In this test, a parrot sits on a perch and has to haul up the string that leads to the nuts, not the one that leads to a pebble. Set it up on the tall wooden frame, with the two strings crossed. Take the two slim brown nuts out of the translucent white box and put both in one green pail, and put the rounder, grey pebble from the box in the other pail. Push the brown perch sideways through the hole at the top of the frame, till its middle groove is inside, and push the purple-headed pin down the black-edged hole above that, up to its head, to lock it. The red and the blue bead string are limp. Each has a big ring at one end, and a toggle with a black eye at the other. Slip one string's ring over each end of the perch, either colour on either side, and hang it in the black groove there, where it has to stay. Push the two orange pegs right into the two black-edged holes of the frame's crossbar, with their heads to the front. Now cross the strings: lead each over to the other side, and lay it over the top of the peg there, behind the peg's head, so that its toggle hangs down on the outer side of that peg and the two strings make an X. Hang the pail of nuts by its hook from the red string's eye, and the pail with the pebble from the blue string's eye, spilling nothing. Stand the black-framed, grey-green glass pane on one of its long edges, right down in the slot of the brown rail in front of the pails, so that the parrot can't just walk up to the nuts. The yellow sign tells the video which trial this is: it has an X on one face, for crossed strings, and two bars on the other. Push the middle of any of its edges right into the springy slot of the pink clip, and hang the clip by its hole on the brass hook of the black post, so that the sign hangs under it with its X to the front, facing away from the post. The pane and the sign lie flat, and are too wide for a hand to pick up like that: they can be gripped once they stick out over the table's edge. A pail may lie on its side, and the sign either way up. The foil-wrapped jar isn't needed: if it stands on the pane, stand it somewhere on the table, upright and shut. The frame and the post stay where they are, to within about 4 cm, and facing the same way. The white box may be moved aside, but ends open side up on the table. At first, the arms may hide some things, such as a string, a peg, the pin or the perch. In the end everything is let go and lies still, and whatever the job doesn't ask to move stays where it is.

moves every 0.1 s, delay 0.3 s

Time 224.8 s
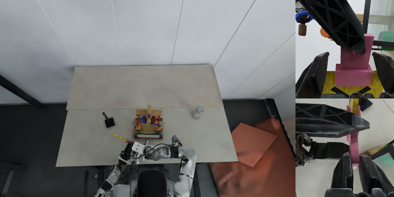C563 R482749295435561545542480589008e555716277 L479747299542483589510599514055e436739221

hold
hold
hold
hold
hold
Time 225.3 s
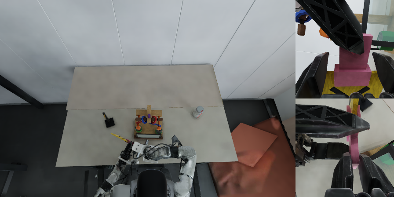C563 R482749295435561545542480589008e555716277 L479747300542484589510599514055e436740221

L500500500500500500465
L500500500500500500465
L500500500500500500478
L500500500500500500487
L500500500500500500487
L500500500500500500487
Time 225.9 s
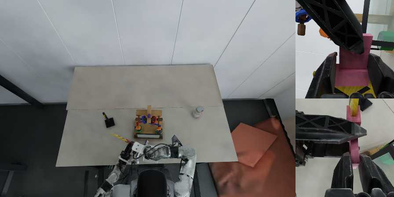C563 R482749295435561545542480589008e555716277 L479747300542483589510599514034e436740221

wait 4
R500500500500500500521
R500500500500500500521
R500500500500500499517
hold
hold
R501502500
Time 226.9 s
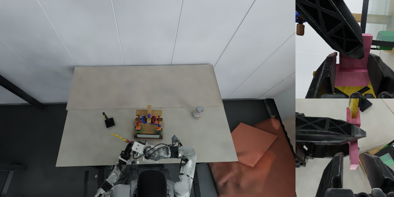C563 R482749295434561545542480588026e555716277 L479747300542484589509599513033e436740221

hold
R503498498
R506495495
R512489491
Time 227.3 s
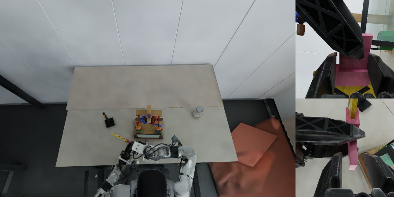C563 R482749295435561545542479588028e555716277 L479747300542484589510599513033e436740221

R515485488
R521480484
R524477480
R517483485
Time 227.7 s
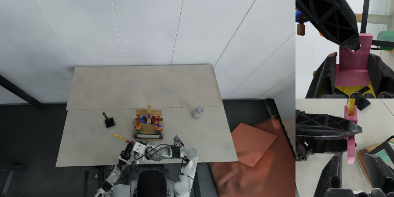C563 R485747294436561546543479588028e557714276 L479747300542484589510599514033e436740221

R516483484
R519481483
R518485487
R507494490 L496497502499499495490
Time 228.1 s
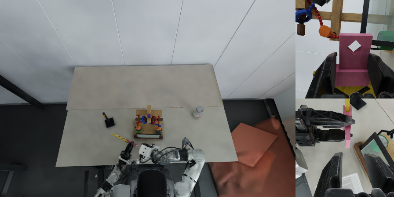C563 R492740289435561546542479588028e564709273 L479747300542484589510599514033e436740221

R500500495 L492495504499497489490
R501502499 L486491508499495482490
R501502500 L483491509498495479490
R501502500 L480490511498494478490
